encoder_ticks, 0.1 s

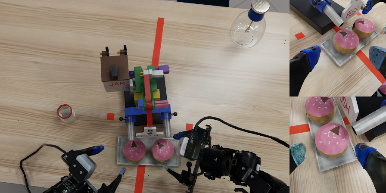R joints 19 46 -68 70 13 29 21, 209 -73 45, 18 79 -58, 98 -21 1, 71. L joints 22 -41 45 87 -25 1 -27, 168 67 77, 71 -61 -36, -60 -79 13, 72. Camera 60 -25 895, 32 4 -95, 12 -99 0
2264,2572,1269,2844,2193,2378,2284,71,2297,1586,2556,3043,1767,2061,1737,72

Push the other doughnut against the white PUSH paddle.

2255,2651,1284,2851,2196,2400,2424,72,2335,1501,2531,3005,1739,1964,1560,72
